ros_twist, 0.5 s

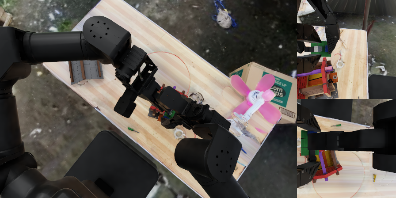R 450 -25 312, -5 34 -94, 100 9 -2, 72. L 443 -12 336, 4 -62 -78, -9 78 -62, 28. Camera 342 -12 985, 14 11 -98, 62 -78 0

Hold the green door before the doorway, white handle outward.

right_twist: {linear: {x: 0.000, y: 0.000, z: 0.000}, angular: {x: 0.00, y: 0.00, z: 0.00}}
right_gripper: {position: 0.031}
left_twist: {linear: {x: 0.000, y: -0.009, z: -0.011}, angular: {x: 0.00, y: 0.00, z: 0.00}}
left_gripper: {position: 0.025}
